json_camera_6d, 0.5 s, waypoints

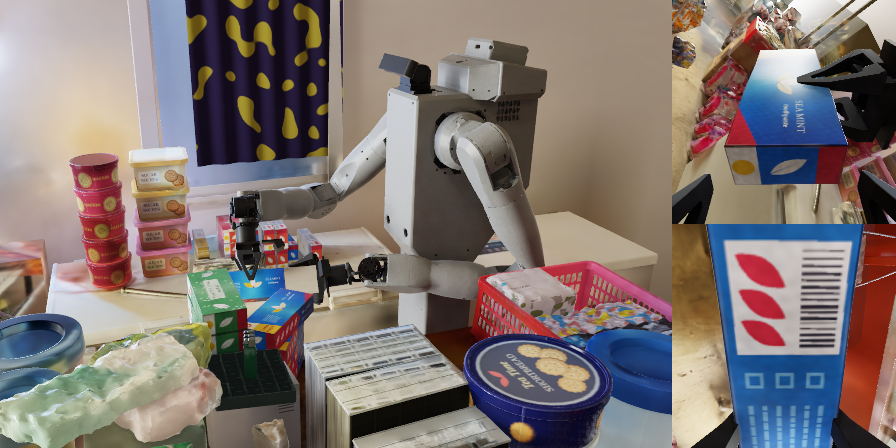R -236 149 1812, 13 94 -30, 16 -32 -94, 38. L -113 158 1817, -99 14 0, -14 -93 33, 89. Camera 820, 0 -94 -34
{"right": {"position": [-0.236, 0.149, 1.812], "rotation": [0.979, -0.077, 0.190, 0.157, -0.318, -0.935], "gripper": 0.038}, "left": {"position": [-0.113, 0.158, 1.817], "rotation": [-0.044, -0.325, -0.945, -0.136, -0.935, 0.328], "gripper": 0.089}}

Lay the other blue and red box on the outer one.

{"right": {"position": [-0.235, 0.143, 1.804], "rotation": [0.977, -0.072, 0.198, 0.163, -0.337, -0.927], "gripper": 0.000}, "left": {"position": [-0.114, 0.158, 1.814], "rotation": [-0.042, -0.330, -0.943, -0.135, -0.933, 0.332], "gripper": 0.090}}
